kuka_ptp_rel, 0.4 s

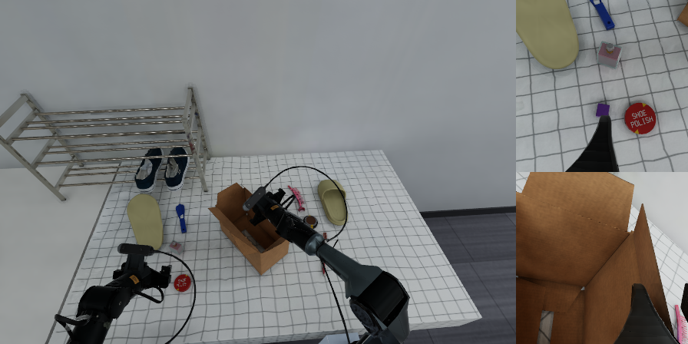R joints 33 99 -74 -41 17 18, 434 -39 225, 78 33 -53, 57 -71 42, 31. L joints -9 45 -41 -1 52 -1, 214 268 210, 60 -7 -79, -13 -99 -1, 78. Camera -73 -9 926, 67 -3 -74, -4 -100 1

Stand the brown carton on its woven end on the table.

R: PTP_REL {A1 0.01, A2 0.24, A3 -0.12, A4 0.11, A5 0.07, A6 -0.34}
R: GRIP(0.0)
L: GRIP(77.8)
